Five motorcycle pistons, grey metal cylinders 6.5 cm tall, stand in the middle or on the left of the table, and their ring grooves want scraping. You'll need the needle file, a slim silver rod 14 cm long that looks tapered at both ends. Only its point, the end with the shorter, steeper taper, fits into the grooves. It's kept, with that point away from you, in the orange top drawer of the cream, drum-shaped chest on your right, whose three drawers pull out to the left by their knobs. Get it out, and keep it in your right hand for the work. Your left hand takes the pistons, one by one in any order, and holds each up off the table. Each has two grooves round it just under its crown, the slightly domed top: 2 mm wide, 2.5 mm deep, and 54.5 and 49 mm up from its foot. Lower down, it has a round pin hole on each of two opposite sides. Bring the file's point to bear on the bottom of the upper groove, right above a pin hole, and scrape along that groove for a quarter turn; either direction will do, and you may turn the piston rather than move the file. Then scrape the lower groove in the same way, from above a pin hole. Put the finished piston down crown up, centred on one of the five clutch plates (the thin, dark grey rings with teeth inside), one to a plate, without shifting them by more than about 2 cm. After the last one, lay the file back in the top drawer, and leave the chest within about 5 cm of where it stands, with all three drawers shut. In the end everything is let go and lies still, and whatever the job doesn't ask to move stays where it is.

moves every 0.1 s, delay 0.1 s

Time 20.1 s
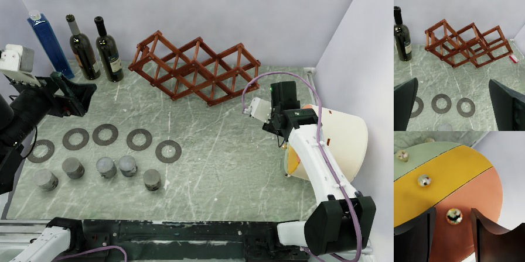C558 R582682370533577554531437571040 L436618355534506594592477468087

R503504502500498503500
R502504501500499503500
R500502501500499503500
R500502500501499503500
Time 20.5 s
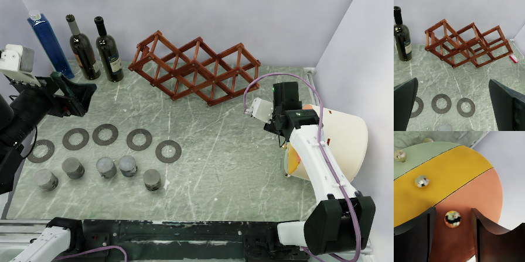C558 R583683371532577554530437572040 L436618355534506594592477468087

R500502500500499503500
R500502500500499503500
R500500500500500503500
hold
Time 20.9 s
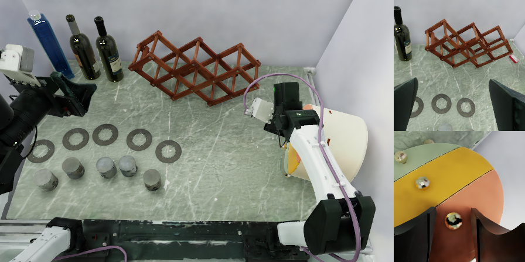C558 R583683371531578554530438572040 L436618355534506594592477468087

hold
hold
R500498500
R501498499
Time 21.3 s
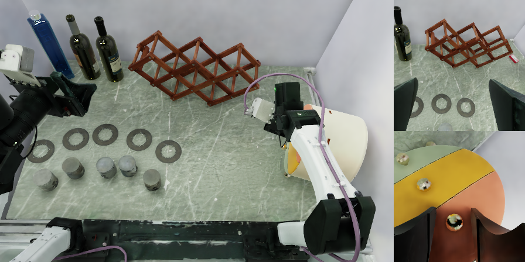C558 R583684371530578554531438572040 L436618355534506594592477468087

R501498499
R502498499
R502498499
R502498499
R501498499
R501497499501500500460
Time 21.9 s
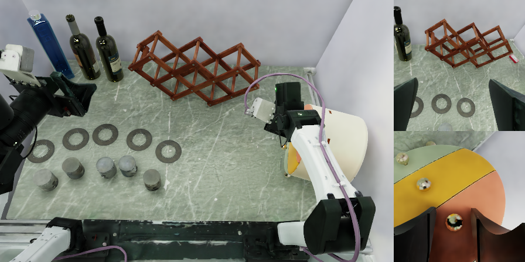C558 R583684371529579554532438572040 L436618355534506594592477468087

R501498499501500500460
R501498499501500500475
R501498499501500499481
R501498499501500499481
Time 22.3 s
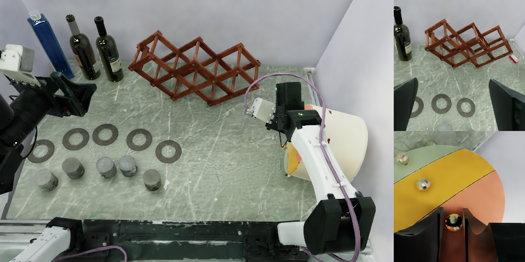C558 R583684371529579555531438572020 L436618355534506594592477468087

R501498499501500499481
R501498499
R501498499
R501498499
R502498500
R502498500
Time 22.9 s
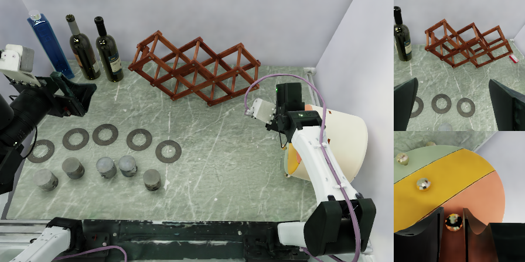C558 R583684371528579555531438572020 L436618355534506594592477468087

R502499501
R502499501
R502499501
R502499501
R502499501
R502499501
R502499501
R501499501
R490499504
R479499508
R481499507
R484498508
R489498508501501503490
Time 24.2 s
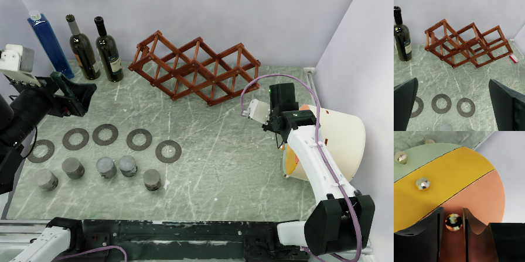C558 R581684370532578554529438572021 L436618355534506594592477468087

R490498508501500504490
R489498508501500504490
R489498508501500504490
R490498507501499504490
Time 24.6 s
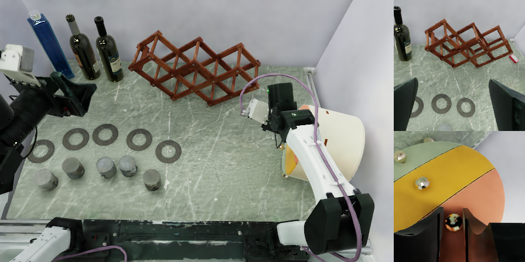C558 R581684371533577554530437572021 L436618355534506594592477468087

R490498506501498504490
R492498505501497504490
R492498504501497503490
R493498504501497503490
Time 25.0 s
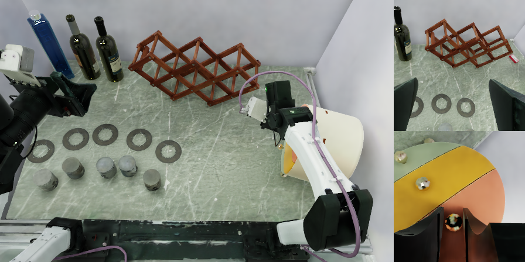C558 R580684371533578553532438571021 L436618355534506594592477468087

R494498504501497502490
R496498504501497502490
R498498503
R499498503
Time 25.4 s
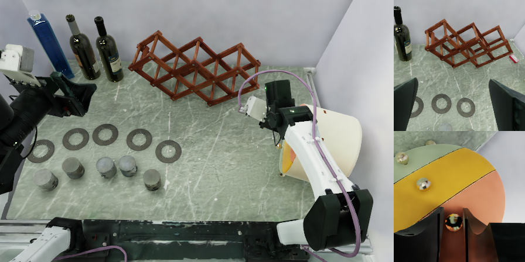C558 R579684372531579553533438572021 L436618355534506594592477468087

R500498502
R500498502
R501498502
R501498502
R501498502
R501498502
R501498502
R501498501
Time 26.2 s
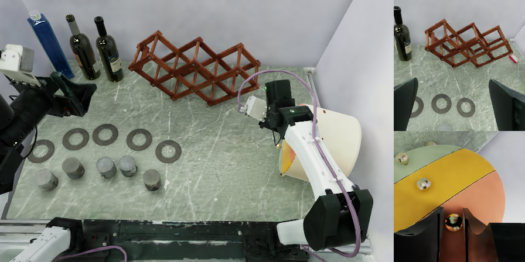C558 R579684372530579554533439572020 L436618355534506594592477468087

R501498501
R501498501
R502498501
R502499500
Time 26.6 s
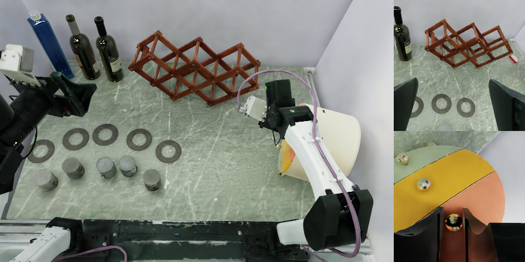C558 R578684372529579554532439572020 L436618355534506594592477468087

R502499500
R502499500
R502499500 L511509499502502502460
R502499500 L522519498504505504460
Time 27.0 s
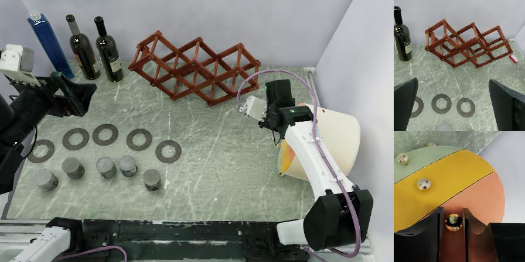C558 R578684372529579554532439572020 L436618355534506594592477468081

R502499500 L541535496509508508460
R502499500 L549543496513509511460
R502499500 L554542496519509512460
R502499500 L552536499523507512473
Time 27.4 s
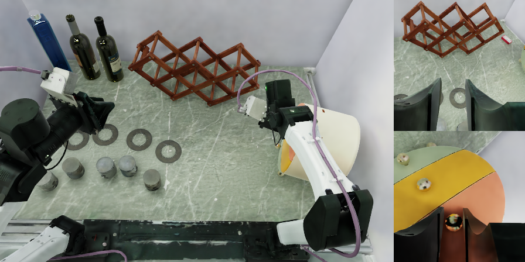C558 R578684372529579554532439572020 L453635352548510587587485453017

L552533503525506511494
L554531503526507510500
L556532504525507509500
L558532503525508508500
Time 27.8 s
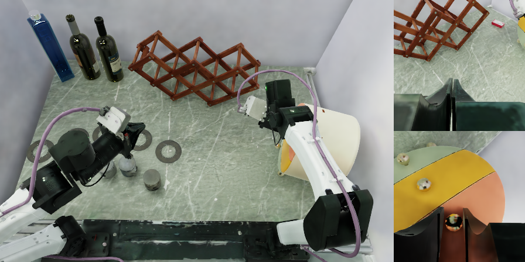C558 R578684372529579554532439572020 L472654349561505579579506439000

L560532501524510507500
L560529499525511506500
L561527498525512505500
L562524496525513503500
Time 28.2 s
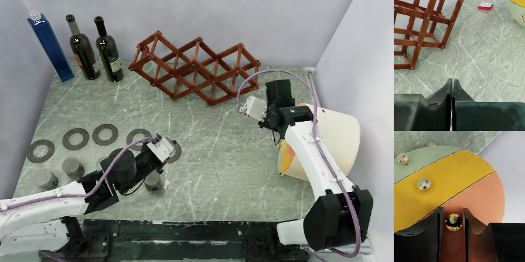C558 R578684372529579554532439572020 L493676349571506571567528431000

L564524495525514503500
L564525493524516503500
L567523492524517503500
L571517492524518502500
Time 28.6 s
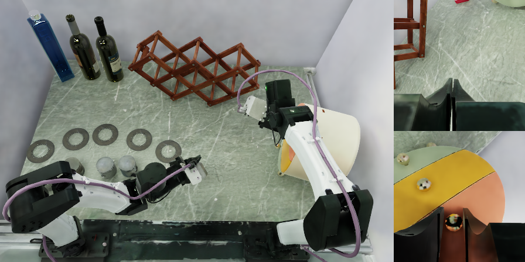C558 R578684372529579554532439572020 L512697347579508561550548428000

L575514494523518501500
L576518495521517502500
L579517503518515501500
L581517509515512501500
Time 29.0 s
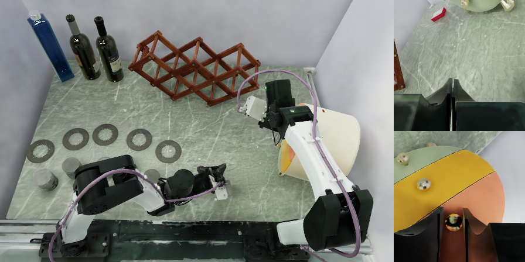C558 R578684372529579554532439572020 L535710347588506548534563430000

L582511518511509500500
L582510523507506501500
L573511523504504502500
L564515521501503504500
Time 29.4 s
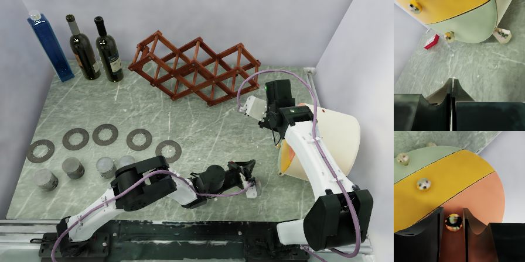C558 R578684372529579554532439572020 L561714354591498542532569435000

L545518512500503506500
L532518505499503506500
L521514497499503506500
L518508493500502504500
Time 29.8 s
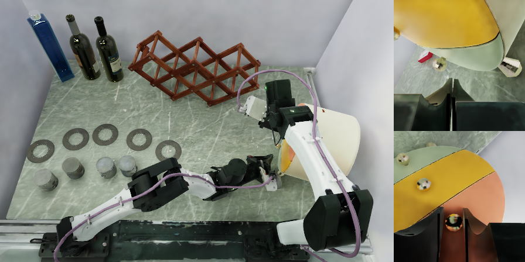C558 R578684372529579554532439572020 L575717360591499542530570435000

L513504492500502503500
L509502493
L504502497
L502501500
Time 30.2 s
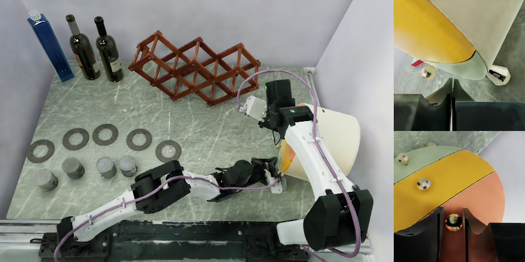C558 R578684372529579554532439572020 L579719357592502540527570434000

L502500501
L502499501
L502499501
hold
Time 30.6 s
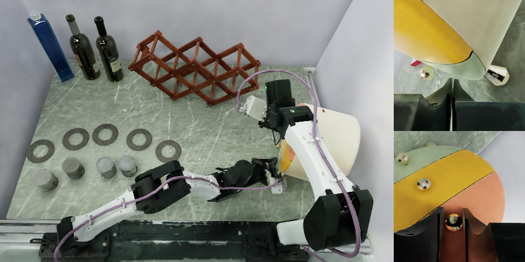C558 R578684372529579554532439572020 L579719357592502540527571434000

hold
R493500502 L502500499
R485500504 L503500499
R478500507 L503500499
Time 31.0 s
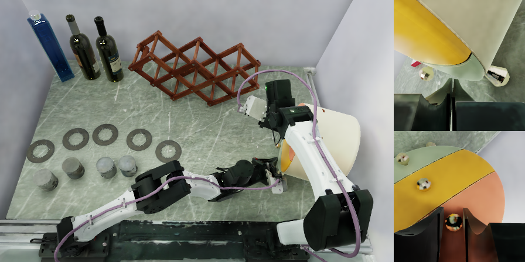C558 R578684372529579554532438572021 L579719358592502540527571435000

R471501509 L502499498
R466500511 L503498496
R461499512501501505490 L504496495
R458498512501501508490 L505495493500504498500
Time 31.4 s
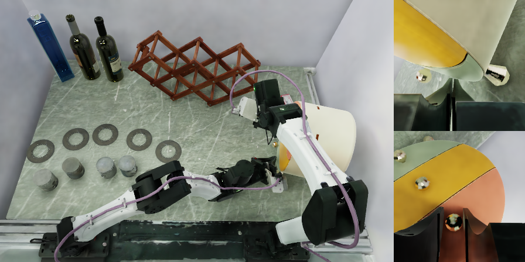C558 R575684374535577553526437573021 L578720360590504543528572436000

R455497511502501509490 L507494491500505498500
R454496511502501510490 L508493489500505497500
R453496511503501511490 L508492487500506497500
R452495512503501511490 L509492486500506497500
